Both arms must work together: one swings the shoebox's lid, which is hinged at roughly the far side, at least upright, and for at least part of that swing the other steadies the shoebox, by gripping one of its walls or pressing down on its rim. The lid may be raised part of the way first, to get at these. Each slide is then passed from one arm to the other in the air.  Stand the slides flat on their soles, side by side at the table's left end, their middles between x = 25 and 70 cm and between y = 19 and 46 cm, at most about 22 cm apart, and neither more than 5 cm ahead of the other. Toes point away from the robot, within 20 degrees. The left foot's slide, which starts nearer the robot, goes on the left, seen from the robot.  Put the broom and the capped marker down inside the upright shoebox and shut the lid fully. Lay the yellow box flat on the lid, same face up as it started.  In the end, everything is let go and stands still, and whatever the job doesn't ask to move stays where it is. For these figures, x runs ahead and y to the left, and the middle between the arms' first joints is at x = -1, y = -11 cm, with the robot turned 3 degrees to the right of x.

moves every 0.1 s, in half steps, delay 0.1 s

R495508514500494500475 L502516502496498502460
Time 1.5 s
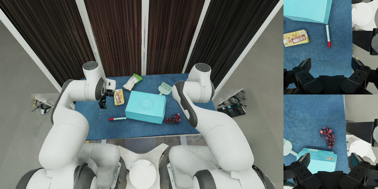C558 R567720370499600499495499400085e564634253 L443719372501600499499499400085e440635254

R491516526500490500475 L506532504492498502460
R475536563500476500478 L513574511480494505460
R463556594498464500487 L521610519470492506465
R449578625496454500500 L527646527464490508475
R444592645494446498500 L530666534460490508485
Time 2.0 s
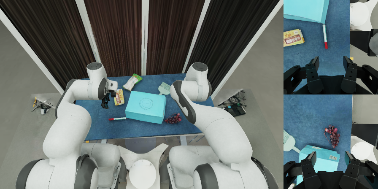C558 R565724378499600502506503400060e565631260 L444728372500600491501491400046e440632263

R441600657494444498500 L530670536464490508494
R441602663492442498500 L530668538468490506500
R441602665494442498500 L526660535476492505500
R443602667494440498500 L524652533480494505500
R445606659496442498500 L521628527486496503500
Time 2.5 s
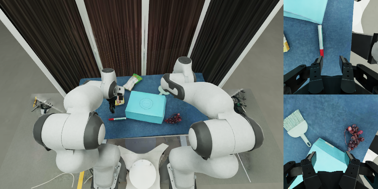C558 R554739403499600502539502408060e565627293 L449757375497596472506472404036e442626295

R448612649496444498500 L517608525488496503500
R453622628496448498500 L511570519494498504500
R460630610496450496500 L507542516
R465632590498454496500 L503518512
R470630576500458496500 L503506510
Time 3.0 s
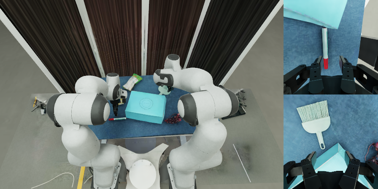C558 R545760426499600500568501427060e561635324 L451773378497594465508465407036e443630315

R477604559500466498500 L502502506
R483580547500474498500 L502504504
R490546534500484498500 L502504502
R495524526500490498500 L502504500
R497510518502494498500 L500504500
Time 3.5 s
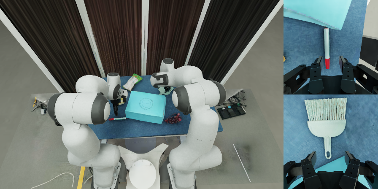C558 R542774432499600499578500437060e559643337 L451773379496594466508466406036e443630316

R497506512
R499508510
R500508508
R500508506
R498508506
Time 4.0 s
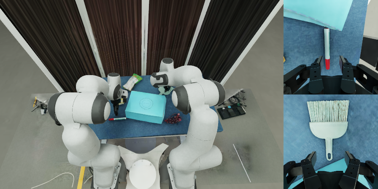C558 R542774433500600500579500438060e559643338 L452774379496594466508466406036e443630316

R500506504
R500504502
hold
hold
hold
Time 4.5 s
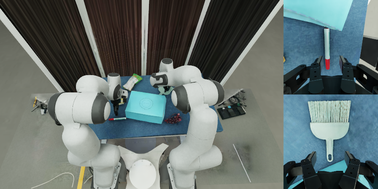C558 R541775434500600500579500439060e559644339 L452774379496594466508466406036e443630316

hold
R500510498498500500486 L498510496506500500500
R498522498498500500486 L498522492512500501500
R496550500500500500489 L499550482524498501500
R494574500 L500572470534498502500
R494586500 L498582464534500502500
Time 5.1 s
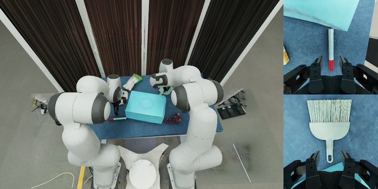C558 R541779434500600500579500439046e559646341 L451779380496597477509477403036e443631317

R494588498 L500582462528500502500
R496570500 L500566470518500501500
R496552504 L499552480510498501500
R496530506 L499534488
R498516508 L498522494
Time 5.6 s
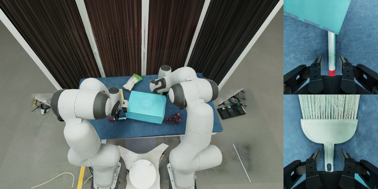C558 R541792433500600500580500440046e558652347 L451791376495599489509489401036e443632322

R498506506 L500512494
R498502504 L500506496
L500504496
L498502496
L498502496
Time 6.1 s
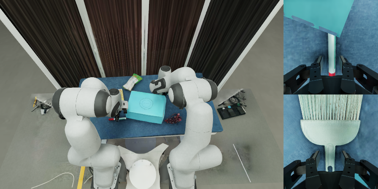C558 R541793433500600500580500440046e558653348 L451792376495599489509490401036e444633324

L498502496
L500502496
L500502496
L500502496
hold
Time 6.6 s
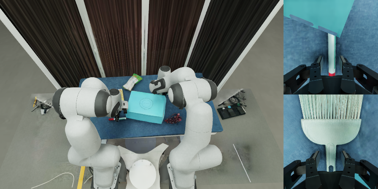C558 R540793433500600500579500439046e558653348 L451792376495599489509490401036e444633324

hold
hold
hold
hold
hold
R500500500500500500460 L500498500500500500464
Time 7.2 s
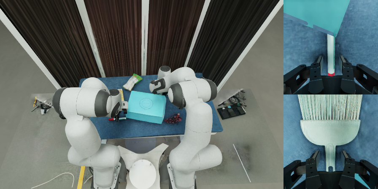C558 R540793434500600500579500439046e557653348 L451793375495599489509490401036e444633324

R500500500500500500460 L500498500500500500464
R500500500500500500460 L500498500500500500469
R500500500500500500466 L500498500500500500478
R500500500500500500475 L500498500500500500486
R500500500498500500480 L500498500500500500486
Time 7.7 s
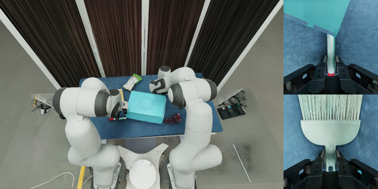C558 R540793434500600500579500439020e557653348 L451793375495599489509490401014e444633324

R500500500498500500480 L500498500500500500486
R500500500498500500480
hold
hold
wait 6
R502496496 L496494500
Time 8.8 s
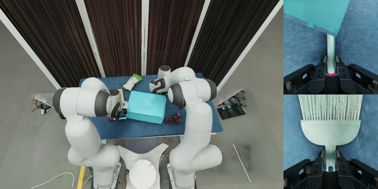C558 R540793434500600500579500439020e557653348 L451793375495599489509490401014e444633324

R504490496 L492490502
R514476493500504500490 L472480504
R526462491500506500490 L452472505
R555446485500518500490 L428476506
R577434480502528502490 L414484503
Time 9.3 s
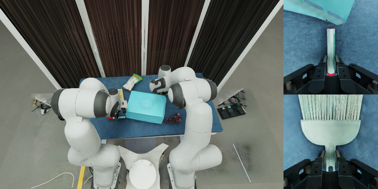C558 R543791434501600499578498437020e559652347 L447790377495599491511492401014e442633322

R604438470502544502490 L426500500
R622446459502556504490 L444514497494504500490
R625468451502560504490 L468520494494506500490
R621488448502560504490 L486522495496506500490
R599510455502550504490 L492520498496506500490
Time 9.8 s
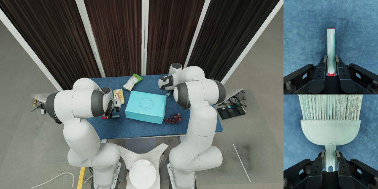C558 R566786431502600498555497416020e564648344 L438790377495599490511491401014e440632322

R580526462504540504490 L494518500
R549532475506528504490 L494514502
R529538486508518504490 L494514504
R510532493508512504490 L494512504
R500524498508508504490 L494512506
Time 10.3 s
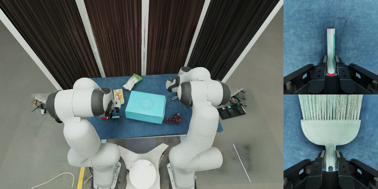C558 R577791426502600497540496409020e567648344 L438791377495599490511490401014e440633322

R496512500506506504490 L494512506
R496502502506504504490 L496510508
R496500502506504504490 L498506508
R496500502506504504490 L498502506
R496500502506504504490 L500500504
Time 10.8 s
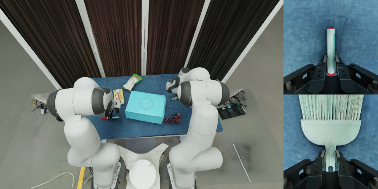C558 R577793426501600497539497408020e568649345 L437792377495599489509490401014e439633324

R496500500506502502490
hold
R498498496
R498498496
R498498496
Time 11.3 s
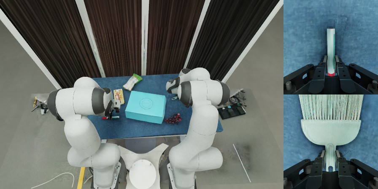C558 R577793427500600500537500407020e568649345 L437792378495599489509490401014e439634325

R498498496
R498498496
R498498496
R498498496
R498498496498500500540 L500498498500500500520
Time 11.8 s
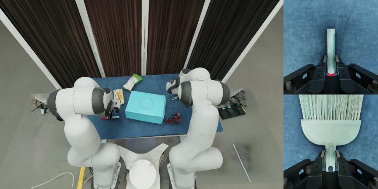C558 R577793427500600500538500407020e568649345 L437792378495599489509490401014e439634325

R500498496498500500540 L500498498500500500520
R500498498500500500540 L500498498500500500520
R502496500500500500540 L500498498500500500510
R502494504500500500540
R504494504500500500540
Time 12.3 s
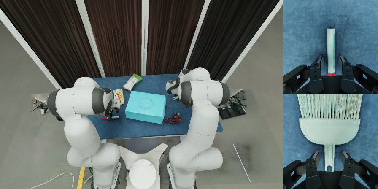C558 R577793426500600500538500407054e568649345 L437792378495599489509490401034e439634325

R502496504500500500531
R502498502500500500523
R502500500500500500515
R502500500500500500506
hold
